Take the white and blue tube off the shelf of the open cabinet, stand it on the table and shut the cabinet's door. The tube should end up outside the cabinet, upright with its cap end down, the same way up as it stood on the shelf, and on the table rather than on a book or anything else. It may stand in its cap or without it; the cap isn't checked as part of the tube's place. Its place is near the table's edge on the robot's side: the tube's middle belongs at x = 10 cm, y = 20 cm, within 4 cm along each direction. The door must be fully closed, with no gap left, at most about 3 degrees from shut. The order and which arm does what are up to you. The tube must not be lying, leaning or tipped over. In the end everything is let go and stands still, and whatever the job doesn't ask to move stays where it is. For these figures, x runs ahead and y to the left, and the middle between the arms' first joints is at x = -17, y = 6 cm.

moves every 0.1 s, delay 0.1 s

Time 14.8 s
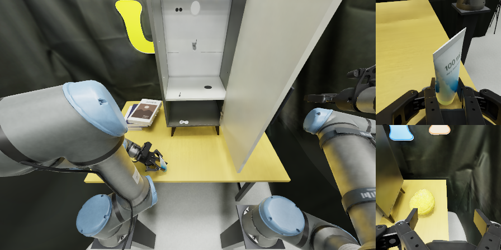C545 R635586373500552585600501499088 L467684344580557482478500402035

R482507496500495500500 L500500500500500500540
R466513493499488499500 L495496501500500500540
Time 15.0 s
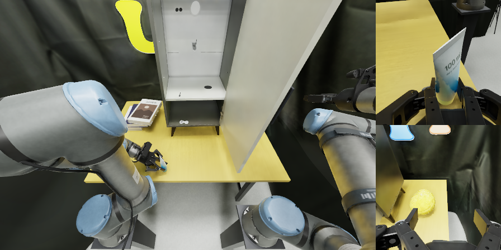C545 R632587372498552586600501502088 L467684344580557482478500402046

R458516492498484499500 L489492502500500500540
R450519491498479499500 L478483505500500500529
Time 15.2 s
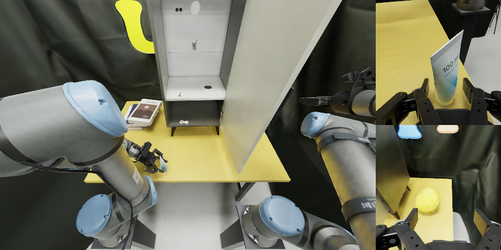C545 R625589371491553584599500511088 L466683344580557482478500402071

R449519490498477499500 L472476506500500500516
R450518490498475499500 L465464508
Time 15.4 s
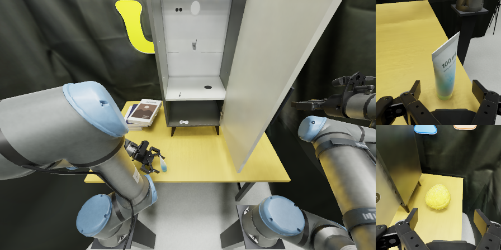C545 R618592370482554583598500521088 L463680345580557482478500402086

R451517490498475499500 L463458508
R452516491498475499500 L466453508
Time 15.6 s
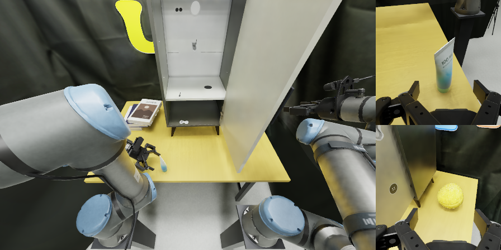C545 R609595368470555578593499536088 L456674346580557482478500402087

R450516491498475499500 L470452507
R447515490498475499500 L478459505
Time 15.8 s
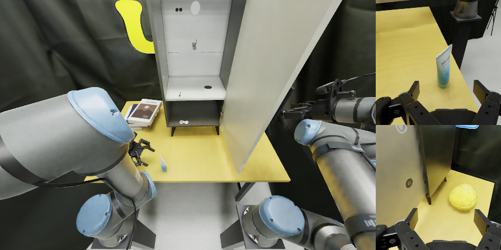C545 R600598366459556572586499550088 L450665348580557482478500402087

R444515490498476499500 L483466504
R446512491498482499500 L492482502
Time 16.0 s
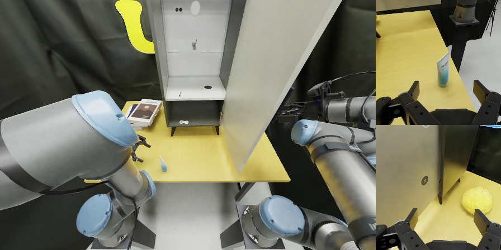C545 R591600365448557564578499563088 L446658349580557482478500402087

R451509492499488499500 L496492501
R463505494499495500500
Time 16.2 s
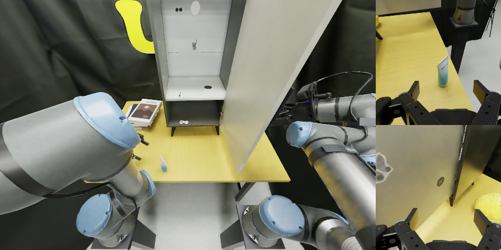C545 R581602363442558557570500571088 L445655349580557482478500402087

R473503496
R487501499
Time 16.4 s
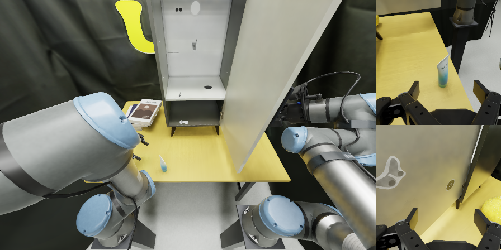C545 R573603362440558555568500574088 L445655349580557482478500402087

R494501499
hold
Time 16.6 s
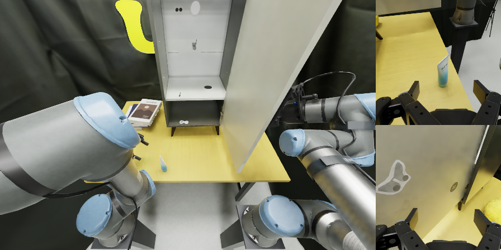C545 R572603362440558555568500574088 L445655349580557482478500402087

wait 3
R493501500
R485501499
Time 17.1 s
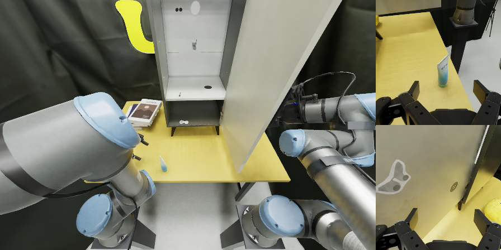C545 R572603362440558555568500574088 L445655349580557482478500402087

R478501498
R478500496
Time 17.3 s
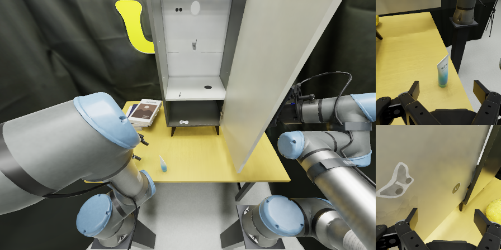C545 R568604362440558555568500574088 L445655349580557482478500402087

R476500496
R474500495
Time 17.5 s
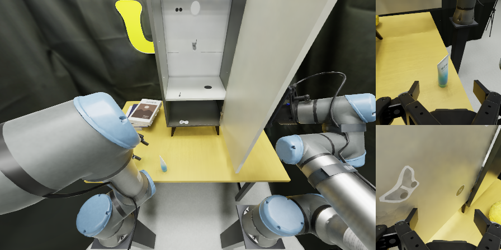C545 R564604361440558555568500573088 L445655349580557482478500402087

R468500496
R464500496500501500500
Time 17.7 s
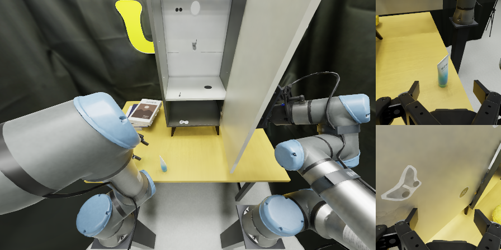C545 R560604361440558555568500574088 L445655349580557482478500402087

R457500499
R453500502
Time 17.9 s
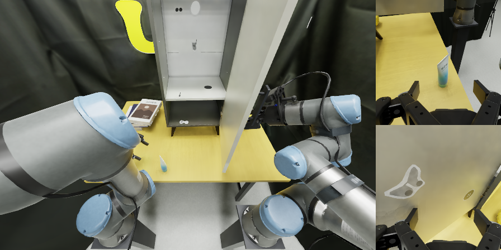C545 R553604360441558555568500573088 L445655349580557482478500402087

R451499508501501500500
R451499511
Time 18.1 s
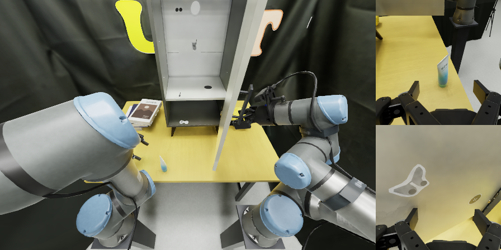C545 R542604361441558556569500573088 L445655349580557482478500402087

R452500516
R453501519
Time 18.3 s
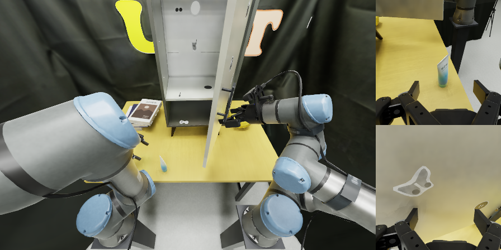C545 R534604364441558557569500572088 L445655349580557482478500402087

R454499523500501501500
R454499525
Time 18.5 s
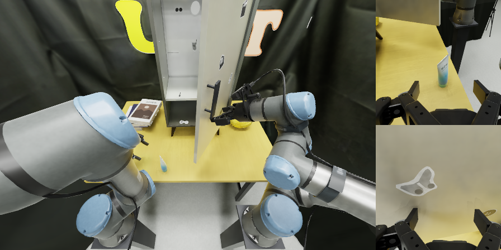C545 R528604367441558557569500572088 L445655349580557482478500402087

R454499527
R453499528500501500500
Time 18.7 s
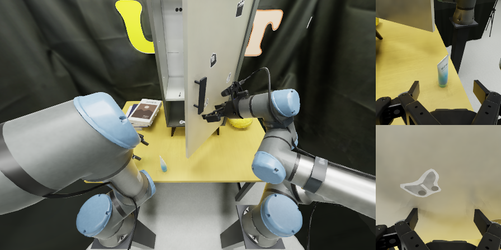C545 R518604373441557557570500572088 L445655349580557482478500402087

R500500500
R500500500
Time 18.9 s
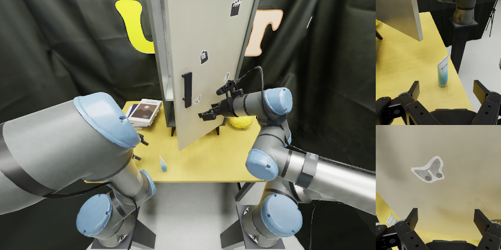C545 R515604375442558557570500571088 L445655349580557482478500402087

R525501485
hold
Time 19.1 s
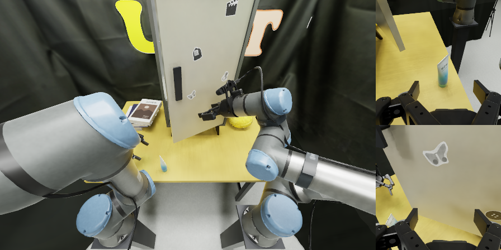C545 R518604373442557558570500571088 L445655349580557482478500402087

hold
hold
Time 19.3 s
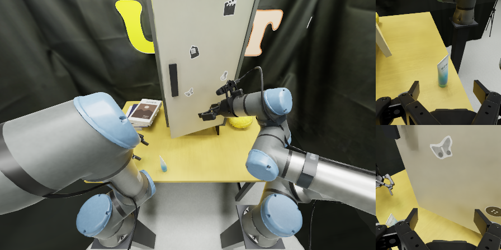C545 R518604373442557558570500571088 L445655349580557482478500402087

hold
hold
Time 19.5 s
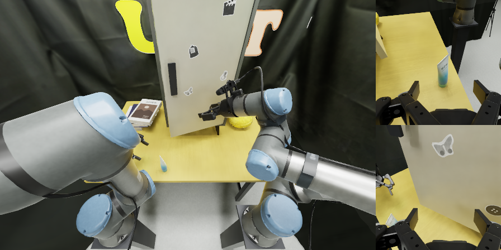C545 R518604373442557558570500571088 L445655349580557482478500402087

hold
R490499505
R481498510
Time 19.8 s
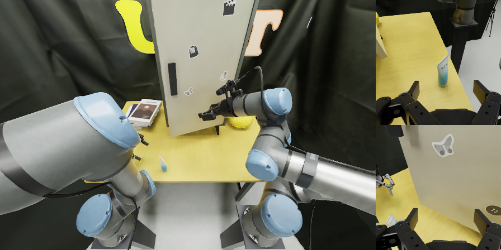C545 R517604373442558558570500571088 L445655349580557482478500402087

R469497519
R465498523
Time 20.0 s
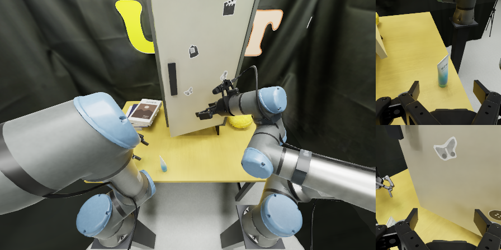C545 R512604376442558558570500571088 L445655349580557482478500402087

R467499524
R474499520
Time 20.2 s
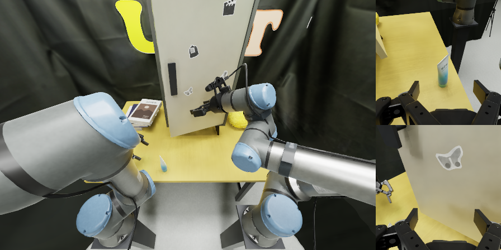C545 R507604379442558557570500571088 L445655349580557482478500402087

R481499516
R484499515501501500500
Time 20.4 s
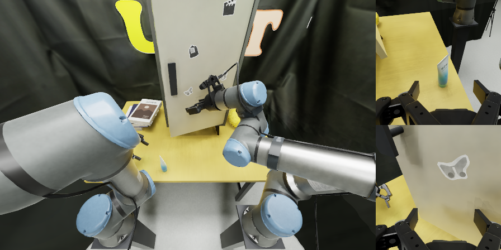C545 R502604383442558557570500571088 L445655349580557482478500402087

R486499515
R486498516
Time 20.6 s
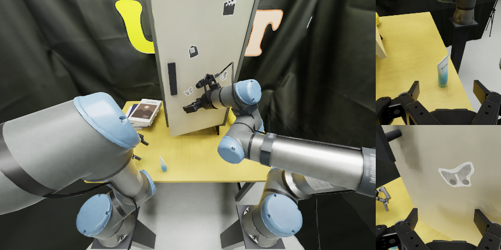C545 R500604385442557558571500571088 L445655349580557482478500402087

R486498516
R487499516
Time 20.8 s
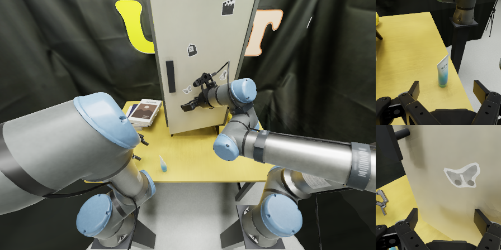C545 R498604388442557558571499571088 L445655349580557482478500402087

R488499515
R489499515
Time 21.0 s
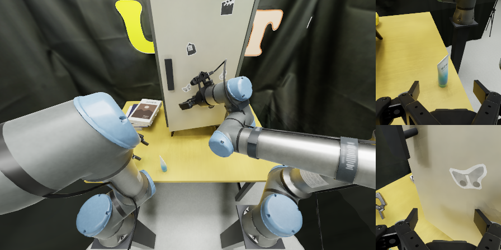C545 R495604391442557558571499571088 L445655349580557482478500402087

R491498513500501501500
R493499511
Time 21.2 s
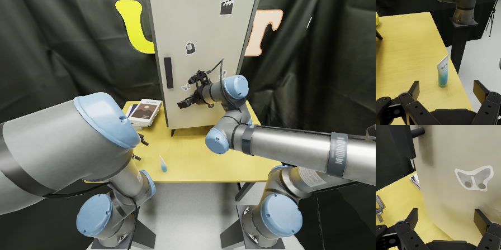C545 R493604394442557558571499570088 L445655349580557482478500402087

R496499505
R499499503
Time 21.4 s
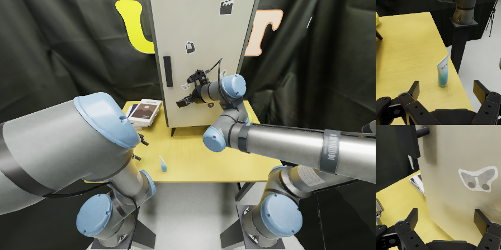C545 R492604395443557559571500570088 L445655349580557482478500402087

R500498500
R500498500
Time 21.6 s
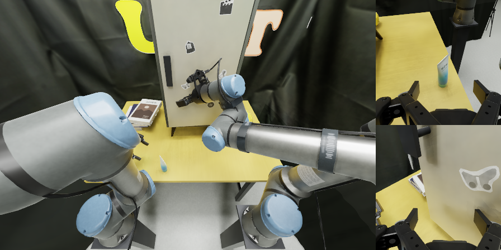C545 R492604395443557559572500570088 L445655349580557482478500402087

hold
hold
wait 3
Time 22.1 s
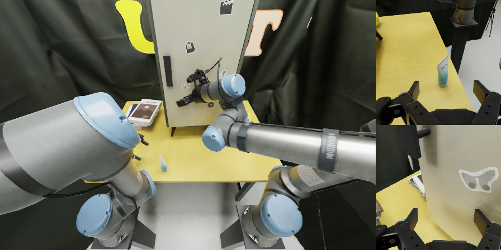C545 R492603395443557559572500570088 L445655349580557482478500402087

hold
R500500504
R500500507
R500500508
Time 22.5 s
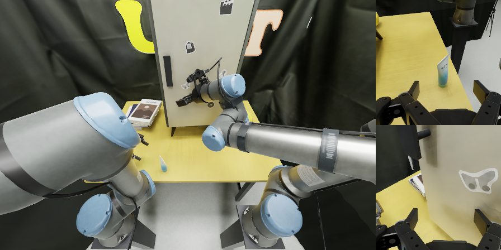C545 R492603396442557559571500570088 L445655349580557482478500402087

R500501507
R500501504
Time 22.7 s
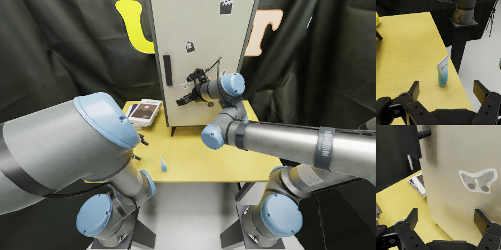C545 R492603397442557559571500570088 L445655349580557482478500402087

R500501503
hold
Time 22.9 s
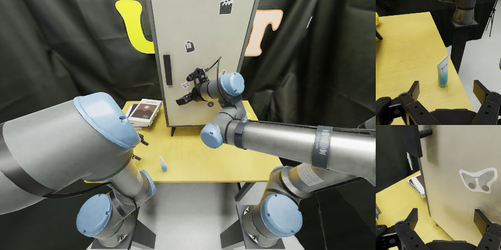C545 R492603398442557559572500570088 L445655349580557482478500402087

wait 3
R507495494
R513489488
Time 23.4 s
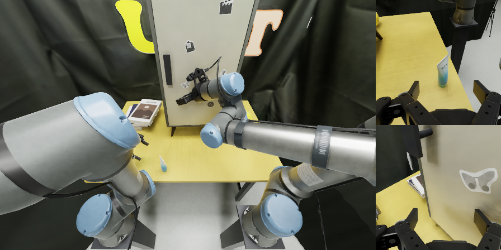C545 R492603398442557559572500570088 L445655349580557482478500402087

R521481479
R523478476
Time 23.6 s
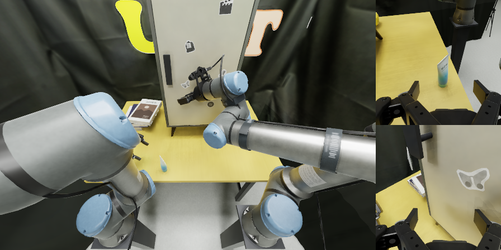C545 R495601396442557559572500570088 L445655349580557482478500402087

R522479478
R518484482
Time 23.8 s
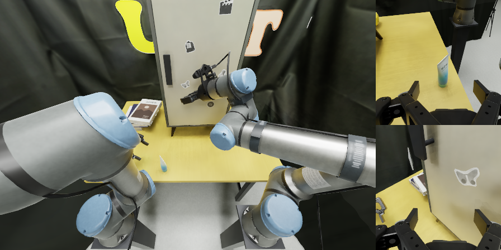C545 R499596391442557559572500570088 L445655349580557482478500402087

R509493490
R503498495
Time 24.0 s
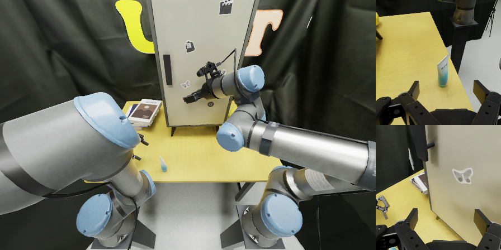C545 R502594389442557559572500570088 L445655349580557482478500402087

hold
hold
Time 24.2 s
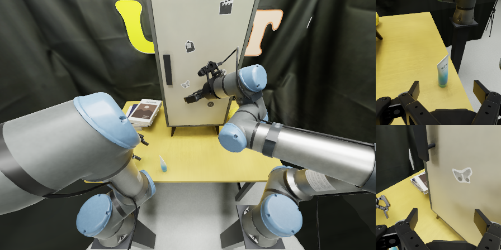C545 R502593388442557559572500570088 L445655349580557482478500402087

hold
hold
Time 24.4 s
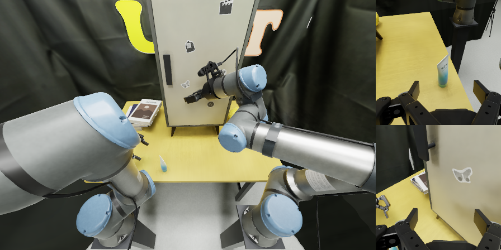C545 R502593388442557559572500570088 L445655349580557482478500402087

hold
hold
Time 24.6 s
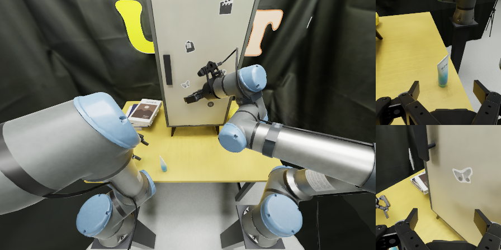C545 R502593388442557559572500570088 L445655349580557482478500402087

hold
hold
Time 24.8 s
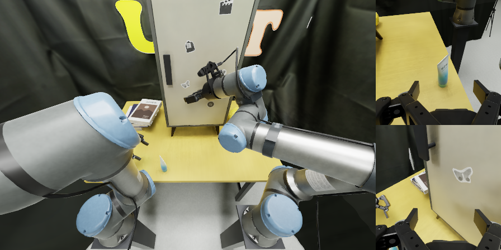C545 R502593388442557559572500570088 L445655349580557482478500402087

hold
hold
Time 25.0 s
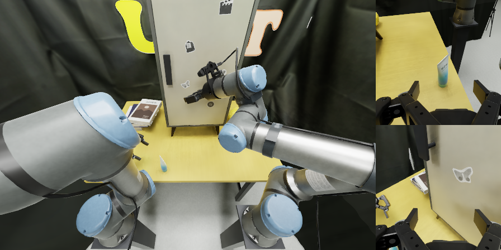C545 R502593388442557559572500570088 L445655349580557482478500402087

hold
hold
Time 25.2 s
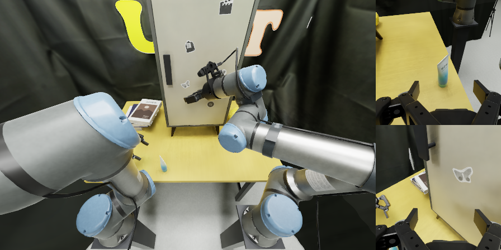C545 R502593388442557559572500570088 L445655349580557482478500402087

done
